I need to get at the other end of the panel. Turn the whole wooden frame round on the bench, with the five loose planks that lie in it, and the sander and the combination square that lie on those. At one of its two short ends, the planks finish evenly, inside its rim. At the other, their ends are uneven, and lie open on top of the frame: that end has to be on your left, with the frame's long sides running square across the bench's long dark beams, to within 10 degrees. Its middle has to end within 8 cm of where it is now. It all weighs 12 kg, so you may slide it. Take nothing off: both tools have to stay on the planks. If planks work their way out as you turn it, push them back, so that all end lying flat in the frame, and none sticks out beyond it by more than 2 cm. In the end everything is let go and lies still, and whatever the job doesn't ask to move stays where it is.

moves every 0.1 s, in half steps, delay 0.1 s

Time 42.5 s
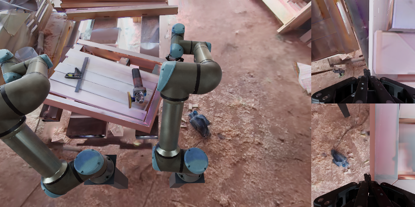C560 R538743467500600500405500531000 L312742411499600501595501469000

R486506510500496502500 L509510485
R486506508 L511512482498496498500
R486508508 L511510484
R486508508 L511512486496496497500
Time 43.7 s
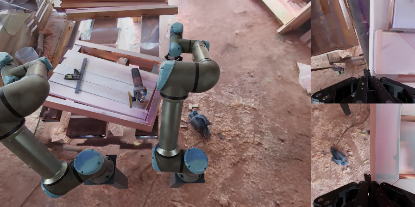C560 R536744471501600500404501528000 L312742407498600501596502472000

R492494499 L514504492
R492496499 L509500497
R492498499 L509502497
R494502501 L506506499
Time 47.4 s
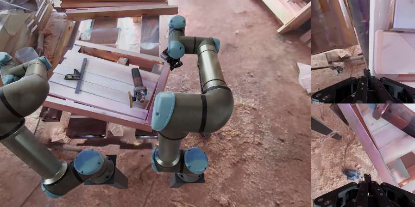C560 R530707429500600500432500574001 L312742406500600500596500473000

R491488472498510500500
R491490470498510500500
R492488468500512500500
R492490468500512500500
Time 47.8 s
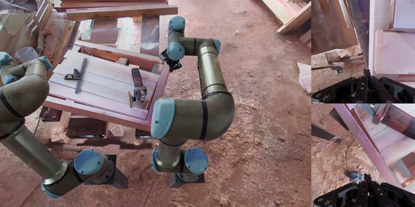C560 R529704424500600499438501578001 L312742406500600500596500473000

R492488468500512500500
R491490470500510500500
R492488468500512500500
R491490470500512500500
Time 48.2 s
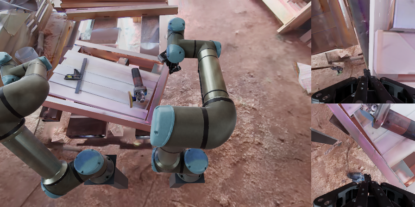C560 R528702418500600500443500583001 L312742406500600500596500473000

R491490470500512500500
R491492470500510500500
R492492468498510500500
R492490468498512500500
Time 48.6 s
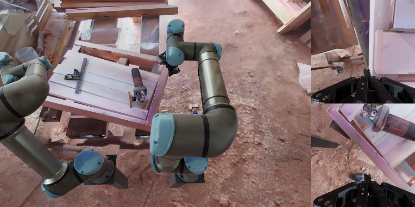C560 R526700413500600500450500586001 L312742406500600500596500473000

R492490468500512500500
R492490468500512500500
R492492468500512500500
R491492470498512500500
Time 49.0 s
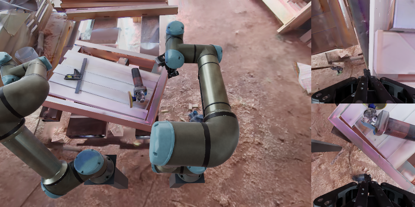C560 R525698408500600500456500590001 L312742406500600500596500473000

R491494470500510500500
R492492468500510500500
R492492468500512500500
R492492468500512500500
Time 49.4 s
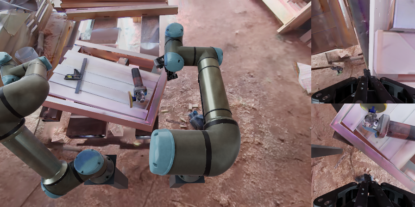C560 R524697402500600500463500593001 L312742406500600500596500473000

R492494468498512500500
R492494466500512500500
R492492468498512500500
R491494470500510500500
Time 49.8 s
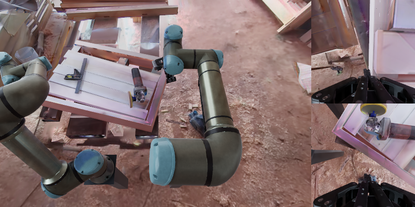C560 R522695396500600500470500595001 L312742406500600500596500473000

R492494474500510500500
R492494476500508500500
R494496479500508500500
R494498479498506500500
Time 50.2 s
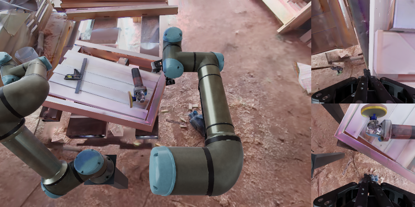C560 R521694392500600500476500597001 L312742406500600500596500473000

R495498481500508500500
R495496483500506500500
R497498485500506500500
R496498487
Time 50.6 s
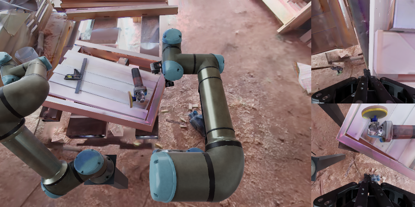C560 R521693389500600500480500598001 L312742406500600500596500473000

R496500487498504500500
R496498487
R496500489500504500500
R497498491
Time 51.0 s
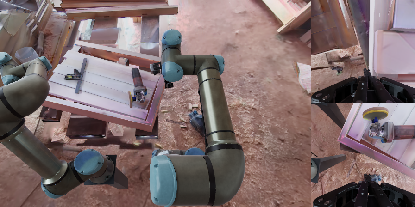C560 R520693387500600500482500598001 L312742406500600500596500473000

R497500491500504500500
R497498493
R497500493
R497500493498502500500
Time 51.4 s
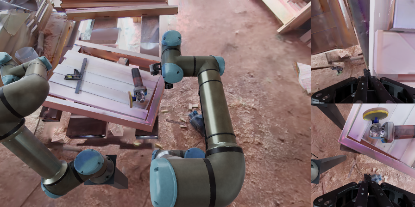C560 R520693385500600500484500599001 L312742406500600500596500473000

R497500493
R497500493500504500500
R499498496
R499500494
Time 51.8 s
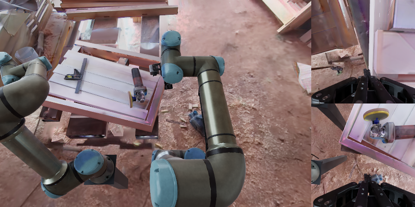C560 R519692384500600500485500599001 L312742406500600500596500473000

R499500494
R497500493498502500500
R497500493
R497500495
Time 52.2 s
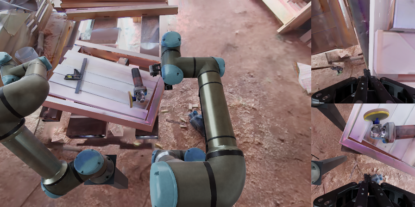C560 R519692383500600500486500599001 L312742406500600500596500473000

R499500496500502500500
hold
hold
hold
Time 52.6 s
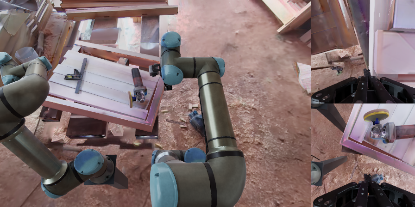C560 R519692383500600500488500599001 L312742406500600500596500473000

hold
R494504497
R481516491500504500500
R465530481500510500500
R447546468500514500500
R433556455500518500500
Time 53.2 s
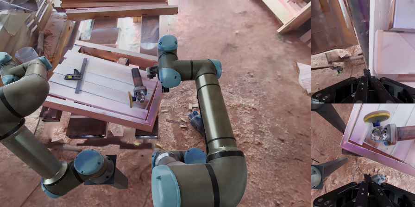C560 R515696380500600500491501600001 L312742406500600500596500473000

R423566443500520500500
R419570432502522500500
R420574423502524500500
R426576415502524500500
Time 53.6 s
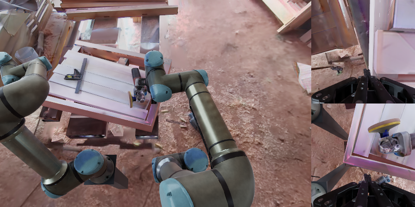C560 R501707370500600500504500600001 L312742406500600500596500473000

R432574413500524500500
R443570412500522500500
R454562418500520500500
R466552429500518500500
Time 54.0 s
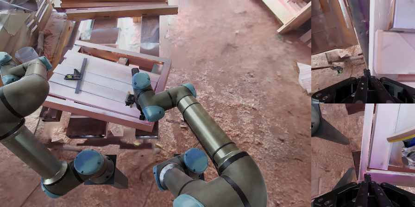C560 R490721354500600500518500598001 L312742406500600500596500473000

R475538445500514500500
R486524465500508500500
R493510484
R498502498
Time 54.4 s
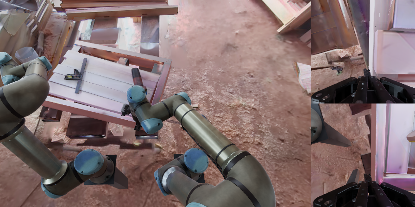C560 R486727345501600500526500597001 L312742406500600500596500473000

hold
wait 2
R502510502 L500498500
R501524504
R503536505
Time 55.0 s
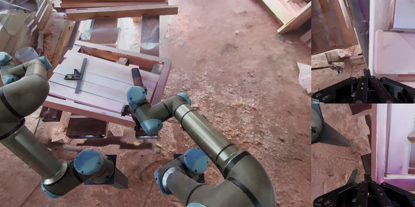C560 R485728345500600500526500597001 L312743406500600500596500473000

R503538505500500502500
R505538505 L500496502
R504528503 L500498500
R503526505
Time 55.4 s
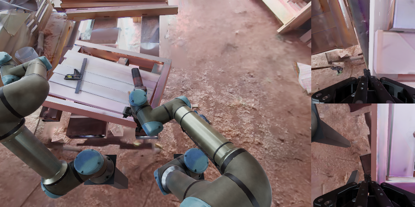C560 R486735346499600500526500597001 L312742406500600500596500473000

R503526507
R504528509
R504522511
R504514511 L506504499
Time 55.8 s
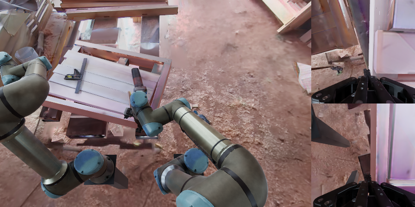C560 R487739347499600500526500597001 L312742406500600500596500473000

R504510511 L511508498
R504506511 L513508496
R504504511 L515506495
R506502509 L518506493
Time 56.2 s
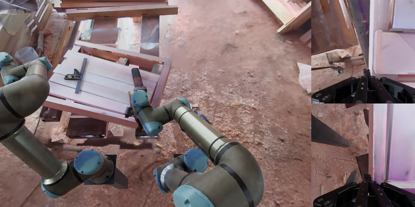C560 R487741349499600500526500597001 L313742406498600501596502473000

R506498511 L518506493
R508498510502498500500 L517506495498498498500
R508498510 L515506495
R510498510 L516506493
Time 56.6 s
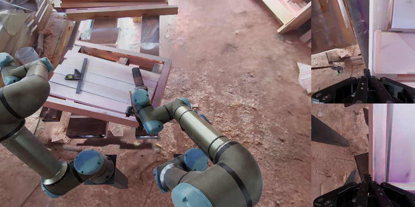C560 R488741350499600500525500597000 L314742405498600501596502474000

R512498512 L516506493498498498500
R514498513500498500500 L518506491
R514498513 L518506491498496498500
R516498513502496500500 L518504489498496498500
